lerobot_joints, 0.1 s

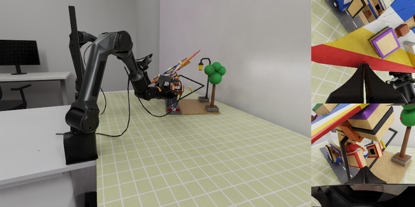R joints 34 114 -50 6 -51 2, 446 -25 108, 86 48 -18, 48 -88 -8, 0. L joints -26 84 -55 5 21 -66, 356 113 151, 61 -28 -74, 34 -76 56, 0. Camera 32 -842 319, 35 89 -28, 93 -36 1
{"right_j1.pos": 33.9, "right_j2.pos": 114.1, "right_j3.pos": -50.4, "right_j4.pos": 6.3, "right_j5.pos": -51.0, "right_j6.pos": 1.6, "right_grip.pos": 0, "left_j1.pos": -26.2, "left_j2.pos": 84.3, "left_j3.pos": -54.7, "left_j4.pos": 4.6, "left_j5.pos": 21.1, "left_j6.pos": -65.6, "left_grip.pos": 0}

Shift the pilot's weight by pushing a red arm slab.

{"right_j1.pos": 34.3, "right_j2.pos": 117.9, "right_j3.pos": -50.2, "right_j4.pos": 6.5, "right_j5.pos": -54.4, "right_j6.pos": 1.7, "right_grip.pos": 0, "left_j1.pos": -26.2, "left_j2.pos": 84.3, "left_j3.pos": -54.7, "left_j4.pos": 4.6, "left_j5.pos": 21.0, "left_j6.pos": -65.6, "left_grip.pos": 0}
